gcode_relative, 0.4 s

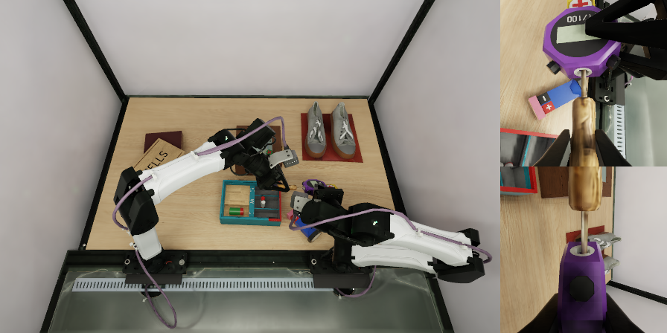R 159 -204 239, 82 10 -56, 57 -4 82, 24. L 172 -108 243, -28 -72 -64, -88 -8 47, 18. Camera -179 -1 961, 50 -1 -86, 0 -100 1

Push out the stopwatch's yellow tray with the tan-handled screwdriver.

T1 G91 G1 X-0.4 Y0.7 Z-0.2 A0.1 B0.0 C0.1 S0.0
T2 G91 G1 X-4.7 Y36.8 Z-1.8 A1.2 B0.5 C0.4 S0.0
